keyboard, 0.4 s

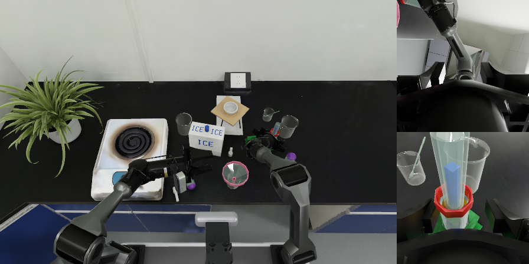R 340 924 614, 62 52 59, 71 -4 -70, 62. L 20 690 364, 98 6 19, 1 -97 26, 52. Camera 998, -1 82 57, 100 2 0

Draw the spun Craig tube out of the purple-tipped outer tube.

R> x40
